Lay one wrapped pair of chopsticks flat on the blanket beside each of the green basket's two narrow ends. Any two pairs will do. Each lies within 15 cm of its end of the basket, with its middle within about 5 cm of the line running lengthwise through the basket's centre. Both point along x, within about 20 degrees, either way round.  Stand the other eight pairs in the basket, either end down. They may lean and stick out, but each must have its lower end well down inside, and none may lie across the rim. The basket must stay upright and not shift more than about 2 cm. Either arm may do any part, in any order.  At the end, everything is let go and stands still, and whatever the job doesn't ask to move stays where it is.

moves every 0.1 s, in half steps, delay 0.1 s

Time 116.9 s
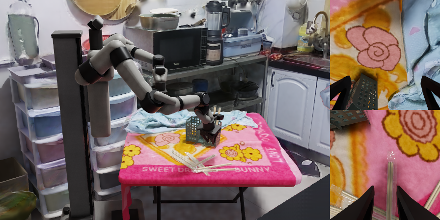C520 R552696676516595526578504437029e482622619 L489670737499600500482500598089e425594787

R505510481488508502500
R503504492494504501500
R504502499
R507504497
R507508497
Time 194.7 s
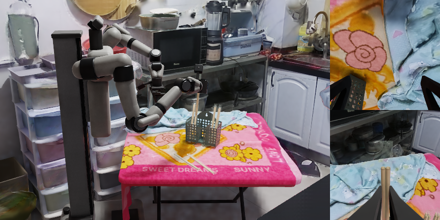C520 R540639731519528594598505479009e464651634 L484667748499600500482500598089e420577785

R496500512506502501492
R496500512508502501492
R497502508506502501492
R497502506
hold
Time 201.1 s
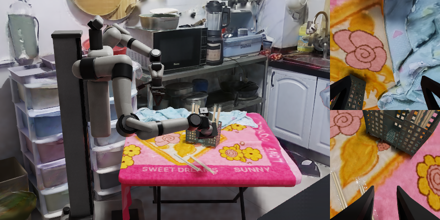C520 R542685671496566575599494510029e458641602 L484667748499600500482500598089e420577785

R516518434471482494500
R512518443473482494500
R510518447473482494500
R509518453473482494500
R511516453473482494500
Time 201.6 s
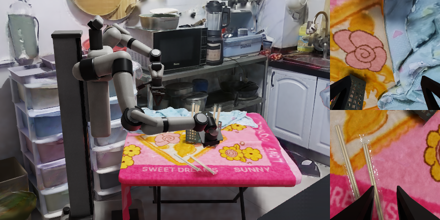C520 R545692655490583555596494526029e464633599 L484667748499600500482500598089e420577785

R510512457473482494500e527460496
R510512461473482494500e527458496
R513506464473482492500
R517502468475486490500
R508500485485490494500
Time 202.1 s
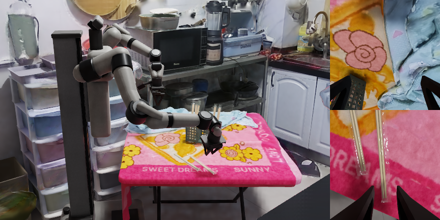C520 R546696644488594531591498542029e469626599 L484667748499600500482500598089e420577785

R501504490490492499500
R502506486492494499500e512480502
R504504486492496499500e512476500
R507502497
R510500499
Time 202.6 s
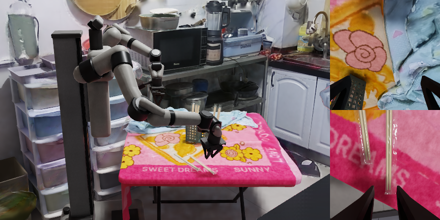C520 R546698641486597521588502547029e471623599 L484667748499600500482500598089e420577785

R506506503
R503508505
R505508507
R505506507
R505500507e506490501
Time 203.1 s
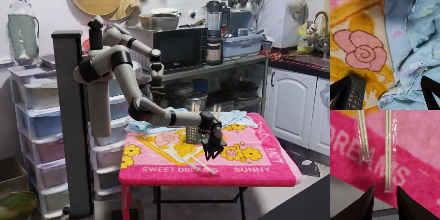C520 R547700640487597521588502547029e471623600 L484667748499600500482500598089e420577785

R503496507e504490499
R503496505
R506494503
R505494505
R506494503
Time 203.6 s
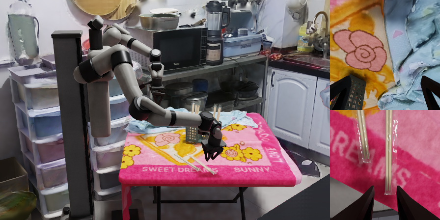C520 R546701640487597521588502547029e472622600 L484667748499600500482500598089e420577785

R504496503
hold
hold
hold
R501524496
R503544494502500498500
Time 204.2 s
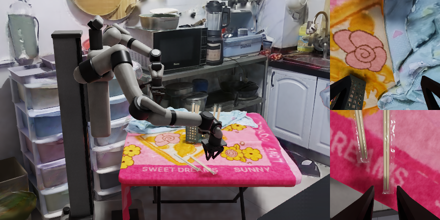C520 R547701641488597521588501547029e472622601 L484667748499600500482500598089e420577785

R503550494
R496534499
R495528503
R500524500
R500526500
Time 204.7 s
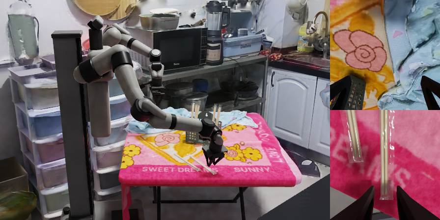C520 R548708639489597522588499547029e473625604 L484667748499600500482500598089e420577785

R498522502
R496520501
R496518499
R496518499
R496516499
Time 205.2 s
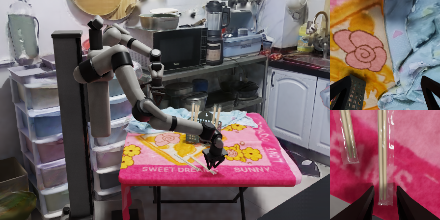C520 R549712639489597522588499547029e474627607 L484667748499600500482500598089e420577785

R496516501
R496512499
R494510499
R496508499500498500471
R496506499498498500471
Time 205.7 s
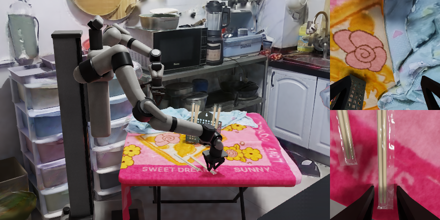C520 R549714640489597522588499547023e475627608 L484667748499600500482500598089e420577785

R494506499498500500484
R494506497
R496506497
R497504495
hold
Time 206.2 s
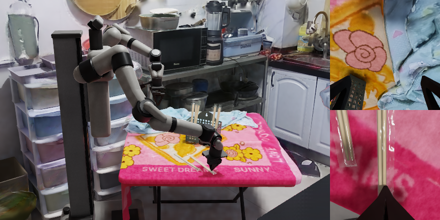C520 R549714640490597522588499547000e474628608 L484667748499600500482500598089e420577785

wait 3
R498496500500500500529
R500490500500500500529
R500464500500500500523
R502438502502500500505
R502424498
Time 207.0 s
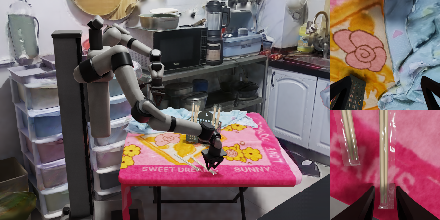C520 R548711640489597522588499547028e473626605 L484667748499600500482500598089e420577785

R505420493
R507438497
R506460499
R500488500
R498502502
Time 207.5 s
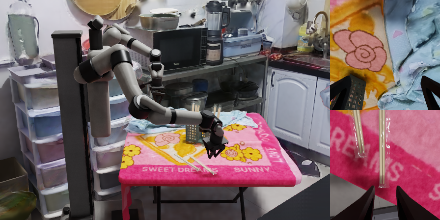C520 R549697639491597522588498547028e472621599 L484667748499600500482500598089e420577785

R499508504e507494505
R499510504e507494507
R503506505
R507496507
R507494507
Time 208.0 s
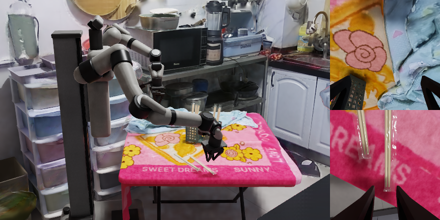C520 R547701639488597521588500547028e472620600 L484667748499600500482500598089e420577785

R505492505
R505492507
R507492505
R507492505
R505494505
R504496503
R504496503
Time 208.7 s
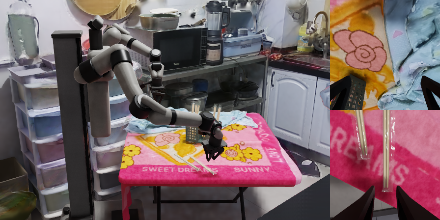C520 R547701639489597522588500547028e472620600 L484667748499600500482500598089e420577785

hold
hold
hold
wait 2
R497526504
R495544505
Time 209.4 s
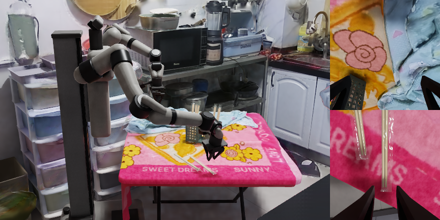C520 R548700640489597522588499547028e473621600 L484667748499600500482500598089e420577785

R493550509500502502500
R491536507
R493530503
R498526500
R498528500
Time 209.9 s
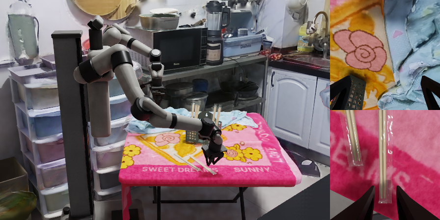C520 R548708641489597523589499546028e474624604 L484667748499600500482500598089e420577785

R494526501
R494522501
R496518499
R498516498
R496516497
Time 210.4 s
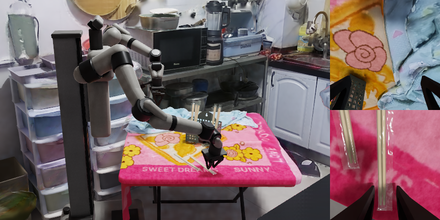C520 R548712641489597523589499546028e474626606 L484667748499600500482500598089e420577785

R496516499
R496514499
R496512499
R496508499498500500472
R496506497498500500472
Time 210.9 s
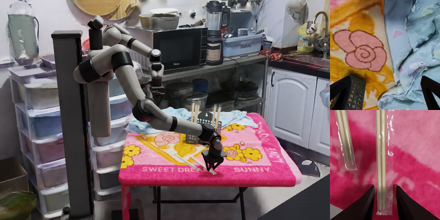C520 R548714641489597523589499546022e475627608 L484667748499600500482500598089e420577785

R496506497498500502485
R496506497
R494506497
R496504497
R496504497
R498502498
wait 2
R498496500500500500528
R498490500500500500528
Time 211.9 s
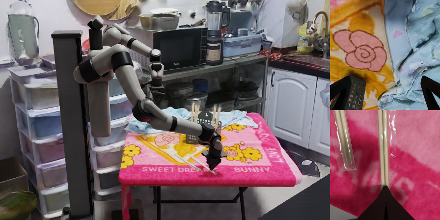C520 R548714641490597522589499546003e475627607 L484667748499600500482500598089e420577785

R498464502502500500523
R500438502502500500505
R504422499
R509416495
R508434497
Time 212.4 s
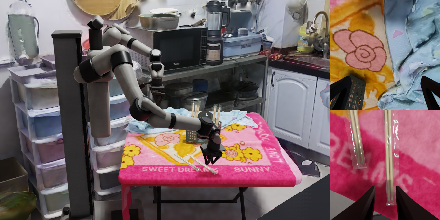C520 R546705641488597523589500546027e472623602 L484667748499600500482500598089e420577785

R506458499
R502486500
R497500504
R499504506
R499508504
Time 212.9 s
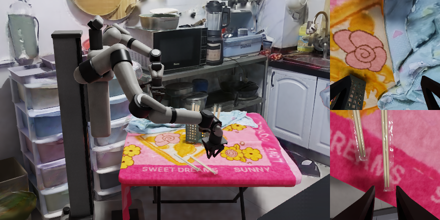C520 R548698640490597522589499546027e472620599 L484667748499600500482500598089e420577785

R499508504
R499504506
R503498507
R503496505
R503494505
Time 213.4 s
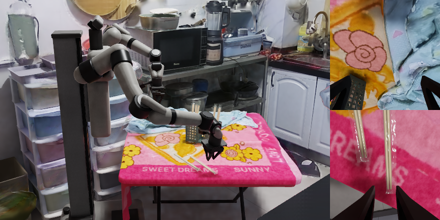C520 R547700640488597522589501545027e472620600 L484667748499600500482500598089e420577785

R503494505
R503494505
R503494505
R503494505
R502496502
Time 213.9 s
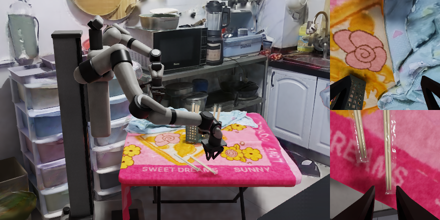C520 R547700640489597522589500546027e472621600 L484667748499600500482500598089e420577785

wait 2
R503524505500498500500
R505542509500496500500
R504548511500496500500
R501530510
R501524506
R504522501500498500500
